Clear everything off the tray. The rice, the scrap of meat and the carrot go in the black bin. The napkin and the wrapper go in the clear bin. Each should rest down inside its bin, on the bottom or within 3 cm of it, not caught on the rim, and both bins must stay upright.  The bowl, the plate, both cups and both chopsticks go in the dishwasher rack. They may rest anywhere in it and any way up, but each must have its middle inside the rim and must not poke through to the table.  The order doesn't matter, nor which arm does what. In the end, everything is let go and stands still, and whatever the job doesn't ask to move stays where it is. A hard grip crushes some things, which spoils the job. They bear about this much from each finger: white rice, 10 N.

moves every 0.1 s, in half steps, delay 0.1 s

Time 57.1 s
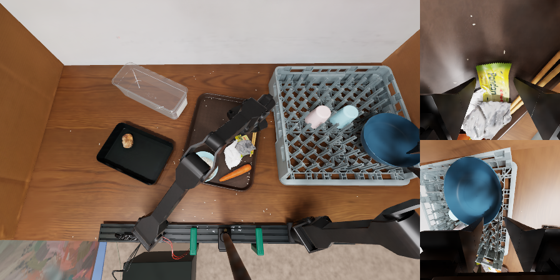C569 R644646295506596528502528404040 L524698334492599513592502540069

L500500500500500500495
L499502498498500501495
L500502500500498500495
L500500500500498500495
L500500500500500500495
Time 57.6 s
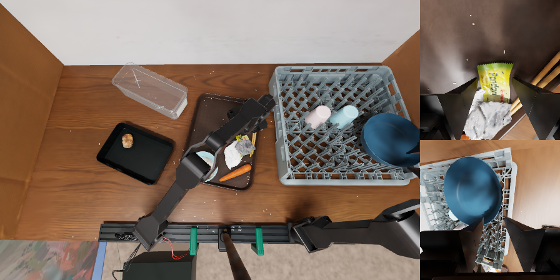C569 R644646295506596528502528404040 L524698334492599513592502540060

L500502500500500500495
L497502499500500500495
L499502498500500500495
L500500500500500500495
L500500500500500500495
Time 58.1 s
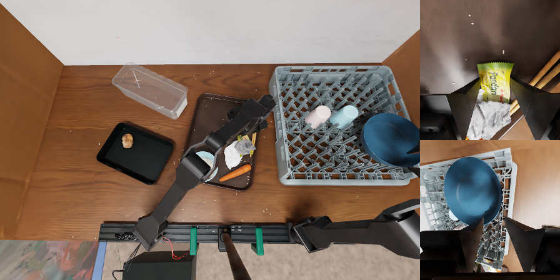C569 R644646295506596528502528404040 L524698334493599513592502540052

L500500500498500501495
L490462489498500501507
L483422480
L467406461510490493500
L456408448517480485500
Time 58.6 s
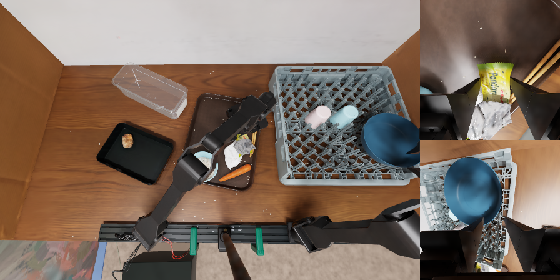C569 R644646295506596528502528404040 L522689331492599513591502541051

L451414444521474480500
L450414442522474482500
L471446465512484489500
L493482490504494495500
hold
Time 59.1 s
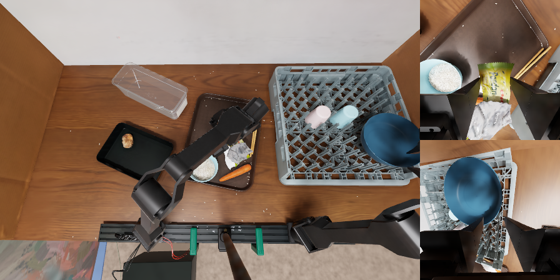C569 R644646295506596528502528404040 L513671320500596526582485556051

hold
hold
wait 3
L496498511
L482494540501496497500
L461490583503492492500
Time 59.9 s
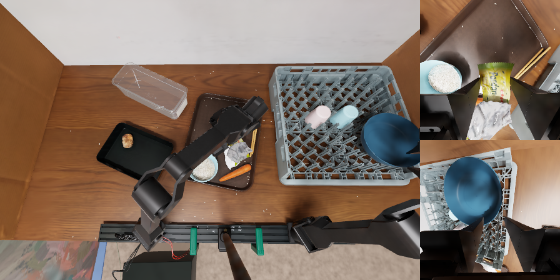C569 R644646295506596528502528404040 L512671322501596526582484556051

L435486619504486487500
L404482643508484485500
L376476657513482486500
L346476657516482487500
L321474647517482489500
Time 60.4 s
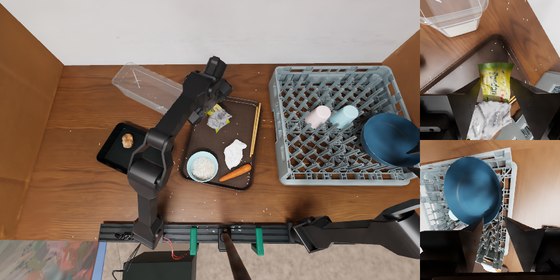C569 R644646295506596528502528404040 L490667355507594533571472565051

L306476626519482493500
L308474600521484496500
L327478570517488498500
L363484547513490500500
L418490524509494500500
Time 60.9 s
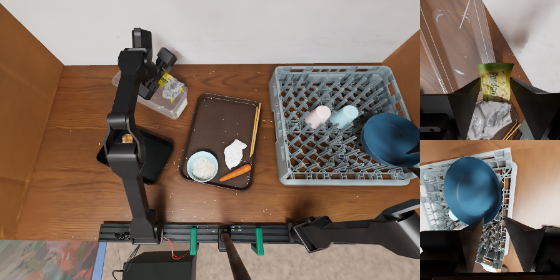C569 R644646295506596528502528404040 L444661381507588548560458568051

L471496508
hold
hold
hold
hold
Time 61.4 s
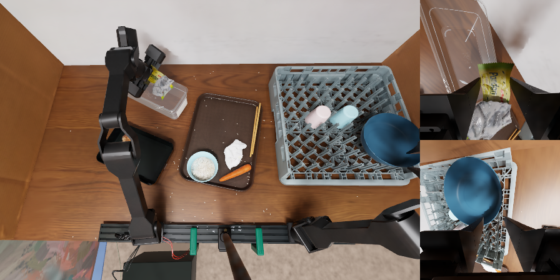C569 R644646295506596528502528404040 L437661383506586550558456568051

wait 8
L496504497498496510500
L495506494495492521500
L494510492494490528500
L494508492496490527500
L495518494495490516500
L497524499496492509500
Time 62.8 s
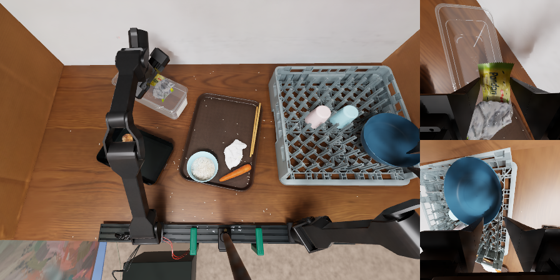C569 R644646295506596528502528404040 L436663382488587547561470573051

L494528501496492505500
L498530501496494505500
L500532500496494505500
L500532500496492505500
L500520500496494502500
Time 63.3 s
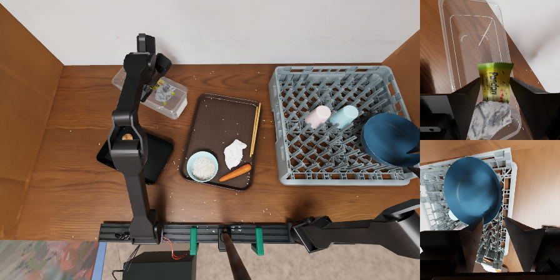C569 R644646295506596528502528404040 L435670381481588543558475577051

L500520500496494502500
L500524500497494504500
L498530501496494505500
L498530501496492505500
L498528501496492505500
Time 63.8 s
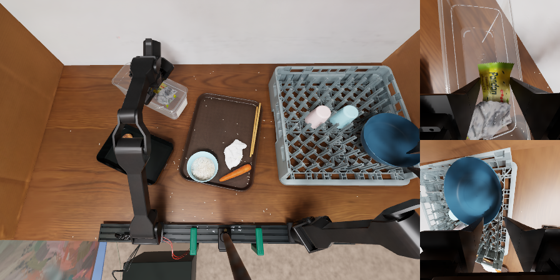C569 R644646295506596528502528404040 L435676381476589539555479581051

L497530499496492505500
L498518501
L500508500498500501514
L500502500500500500506
L498500501
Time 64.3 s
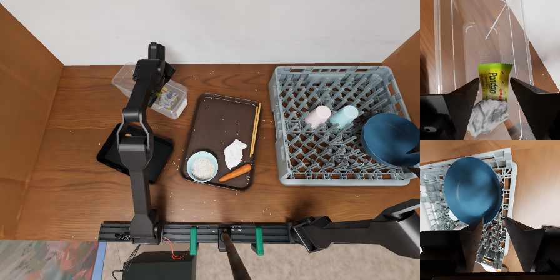C569 R644646295506596528502528404040 L435681381473589536552483584060

L502502499500500500495
L500498500500500500507
hold
hold
hold
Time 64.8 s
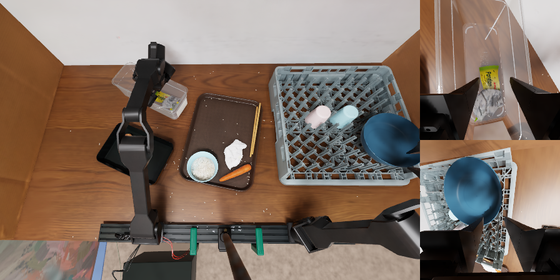C569 R644646295506596528502528404040 L435680381473589536552482583055

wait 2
L502476499504508495500
L502444499511518490500
L500430500514522488500
L500428500514522488500
L513436478503526496523
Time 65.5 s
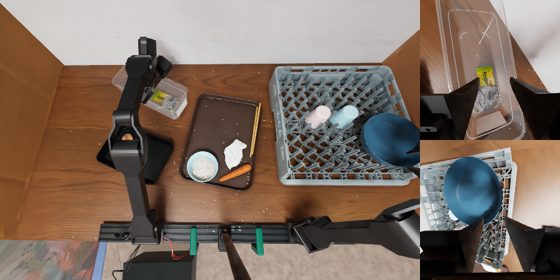C569 R644646295506596528502528404040 L435671381483588544559473576055

L524440454492532502523
L528440445488536506511
L527442443488536506500
L517464467493520504500
L505488488498506501500
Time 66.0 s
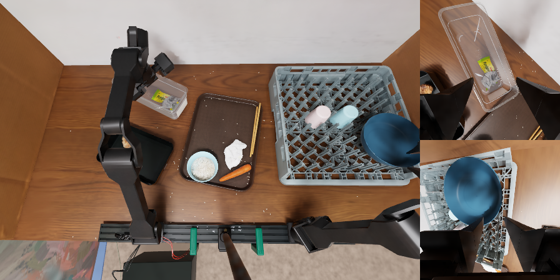C569 R644646295506596528502528404040 L440656371494591542578478559078

hold
hold
hold
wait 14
L515506499498506501500
L559520492493522504500
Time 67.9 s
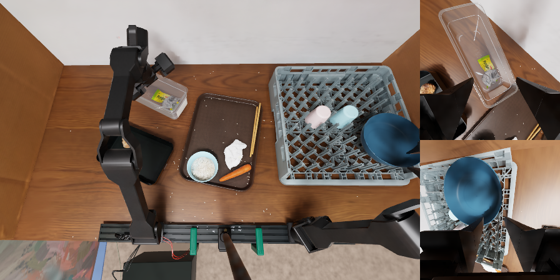C569 R644646295506596528502528404040 L441655370494591541578478558078

L619542478484542508500
L671564458479562511500
L699576432475576513500
L710580406471586515500
L705580382472590516500
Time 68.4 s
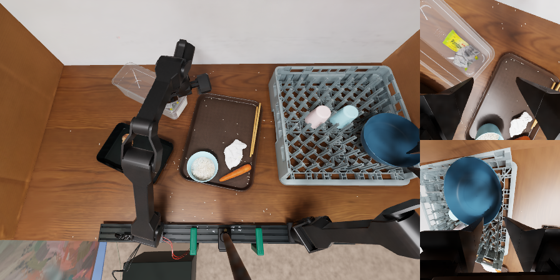C569 R644646295506596528502528404040 L477668360504596527598491518078

L688576362472588516500
L656568358476582514500
L621558367480572513500
L582544393486554512500
L546526432492532506500
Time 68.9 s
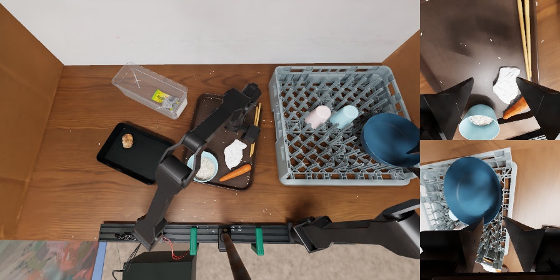C569 R644646295506596528502528404040 L515683329504600505589499454078

L517508471496514502500
L502502495
hold
hold
hold
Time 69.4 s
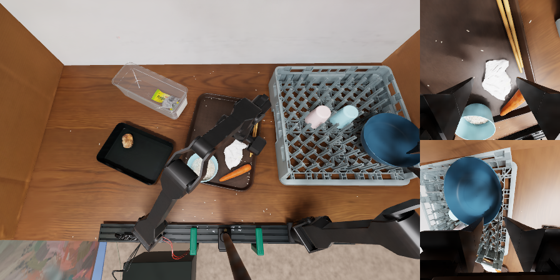C569 R644646295506596528502528404040 L521686321501600500581499442078

L503512496500490500500
L504524494498480501500
L504522494498482501500
L504520494500484500500
L504524491499482498500
L504518494499484498500
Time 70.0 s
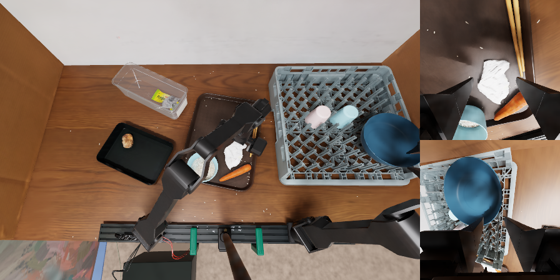C569 R644646295506596528502528404040 L522691319501600500588499452078

L503520496500492500500
L503524501
L500532500
L500532500
L500520500
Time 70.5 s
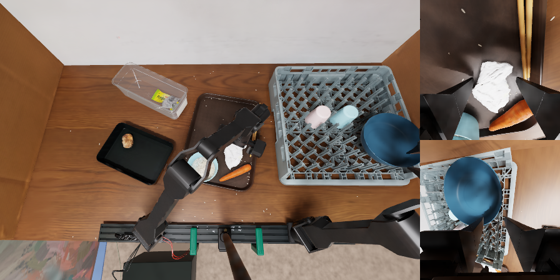C569 R644646295506596528502528404040 L522697319501600500591499458078

L500508500500500500460
L500500500500500500460
L501502497500500500466
L500502500500500500485
L500500500500500500486
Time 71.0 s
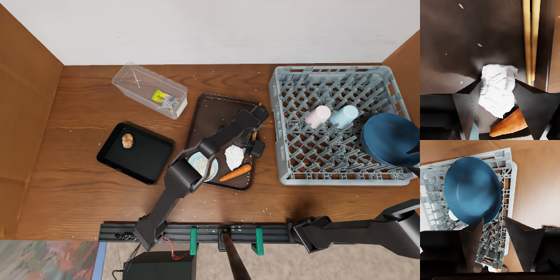C569 R644646295506596528502528404040 L522699319501600501591499458045

L500500500500500500486
L500502500500500500486
L495462507
L492424515
L491402522
L489402522
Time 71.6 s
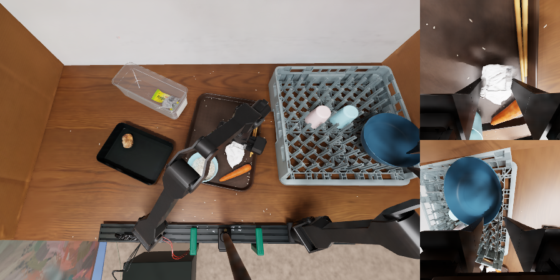C569 R644646295506596528502528404040 L521690321501600501591499458045

L467410506504486494490
L442414487506472490490
L432418481510466488490
L433418483512466487490
L433418483510466488490
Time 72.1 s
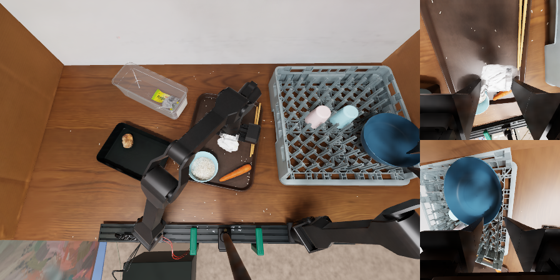C569 R644646295506596528502528404040 L510667320506600506596495474045

L433416483510466488490
L432416481509466487490
L431418479509466487490
L460452487505480493490
L487486496504494498490
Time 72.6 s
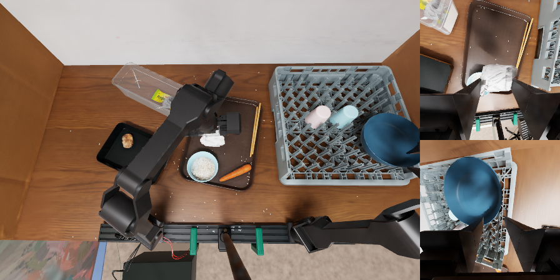C569 R644646295506596528502528404040 L495647316513598517599486502045

hold
hold
hold
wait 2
L496498513501496497490
L483500547502484495490
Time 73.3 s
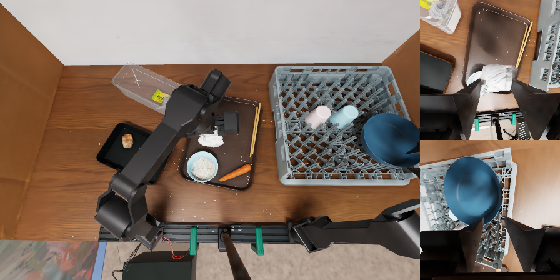C569 R644646295506596528502528404040 L494646316514597519599486503045

L462500593505470488490
L435502632509458482490
L404504659513448478490
L369508670516442478490
L335508665519440479490
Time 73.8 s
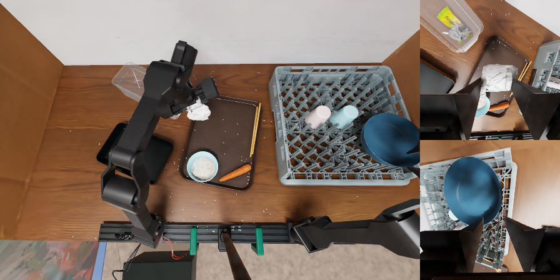C569 R644646295506596528502528404040 L478647346517593531590472533045

L312510647520444481490
L305514619520448483490
L316514589518456486490
L350510558515466490490
L408506531508480494490
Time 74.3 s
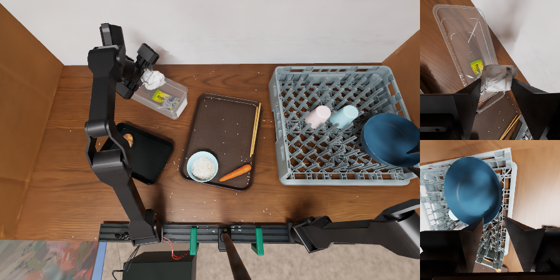C569 R644646295506596528502528404040 L432652377511585552562453563045

L465502511503492496490
L497500504
L505502502
hold
hold
